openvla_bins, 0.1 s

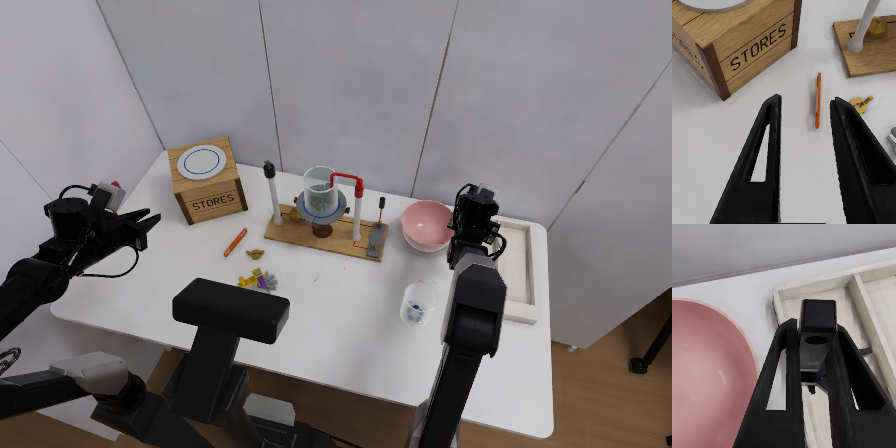R 341 -19 1020, 42 -32 85, 88 39 -29, 12. L -382 -18 866, 37 -42 83, 91 33 -25, 28. Camera 965, 0 -59 -81

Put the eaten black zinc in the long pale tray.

146 128 136 128 131 133 0 128 128 128 128 128 128 74
